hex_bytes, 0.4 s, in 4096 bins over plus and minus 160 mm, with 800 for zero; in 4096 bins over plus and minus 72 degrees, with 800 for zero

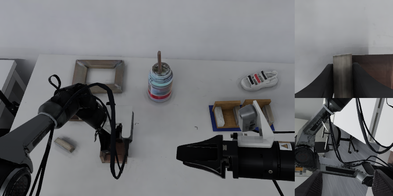R 68 413 162, -95 28 16, 30 94 16, 47. L -79 689 333, 40 92 1, -1 2 -100, 16. Camera 762, 0 83 56, 100 0 0

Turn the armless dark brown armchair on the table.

8008008008008008007BD8017FA7F780080B7FDFFF
